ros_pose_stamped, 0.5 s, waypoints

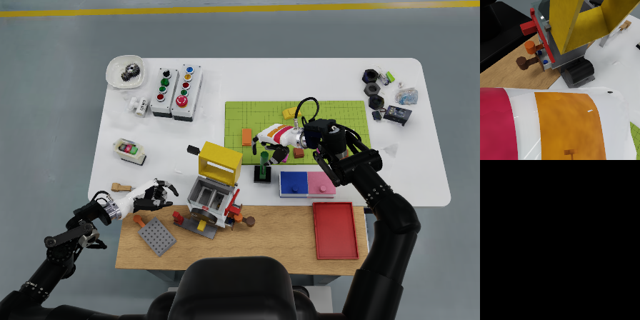R 479 -64 192, -50 58 -64, 75 66 1, 38, tips -71 108 181, -80 174 201, -69 120 145, -87 120 134, -108 124 127. L 356 180 183, -13 -97 19, 81 -22 -54, 35, tips -1 139 171, 4 197 183, 17 144 132, 32 153 122, 53 161 116. Camera 19 -29 1207, 41 2 -91, 2 -100 -2
right_pose: {position: {x: 0.4786, y: -0.0642, z: 0.1924}, orientation: {x: -0.370, y: -0.826, z: -0.179, w: 0.385}}
right_gripper: {position: 0.0375}
right_thumb: {thumb_x: -0.0712, thumb_y: 0.1083, thumb_z: 0.1815}
right_index: {index_x: -0.0802, index_y: 0.1738, index_z: 0.2007}
right_middle: {middle_x: -0.0692, middle_y: 0.1200, middle_z: 0.1446}
right_ring: {ring_x: -0.0872, ring_y: 0.1196, ring_z: 0.1343}
right_little: {little_x: -0.1080, little_y: 0.1243, little_z: 0.1266}
left_pose: {position: {x: 0.3557, y: 0.1795, z: 0.1834}, orientation: {x: 0.338, y: 0.537, z: -0.704, w: 0.319}}
left_gripper: {position: 0.0346}
left_thumb: {thumb_x: -0.0008, thumb_y: 0.1386, thumb_z: 0.1714}
left_index: {index_x: 0.0042, index_y: 0.1968, index_z: 0.1833}
left_middle: {middle_x: 0.0166, middle_y: 0.1437, middle_z: 0.1318}
left_ring: {ring_x: 0.0323, ring_y: 0.1527, ring_z: 0.1223}
left_little: {little_x: 0.0531, little_y: 0.1613, little_z: 0.1161}

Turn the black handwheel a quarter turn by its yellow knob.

right_pose: {position: {x: 0.4786, y: -0.0642, z: 0.1924}, orientation: {x: -0.371, y: -0.826, z: -0.179, w: 0.386}}
right_gripper: {position: 0.0435}
right_thumb: {thumb_x: -0.0711, thumb_y: 0.1091, thumb_z: 0.1814}
right_index: {index_x: -0.0802, index_y: 0.1736, index_z: 0.2007}
left_pose: {position: {x: 0.3256, y: 0.1868, z: 0.1780}, orientation: {x: 0.241, y: 0.576, z: -0.716, w: 0.312}}
left_gripper: {position: 0.0403}
left_thumb: {thumb_x: -0.0008, thumb_y: 0.1394, thumb_z: 0.1711}
left_index: {index_x: 0.0042, index_y: 0.1965, index_z: 0.1833}
